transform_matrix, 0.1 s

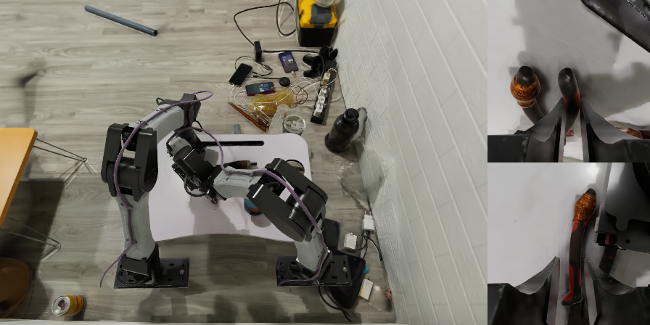R 296 137 39, 54 51 -67, 69 -72 0, 25. L 352 123 13, -3 0 -100, 55 -84 -2, 14. Camera -82 -45 864, 45 1 -89, -1 -100 -2
right matrix: 0.483 0.690 0.540 0.296 0.461 -0.724 0.513 0.137 0.745 0.001 -0.667 0.039; gripper: 0.025
left matrix: 0.835 0.549 -0.032 0.352 0.549 -0.836 0.000 0.123 -0.027 -0.018 -0.999 0.013; gripper: 0.014

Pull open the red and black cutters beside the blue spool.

right matrix: 0.482 0.689 0.541 0.297 0.459 -0.725 0.514 0.135 0.746 0.000 -0.666 0.030
left gripper: 0.000
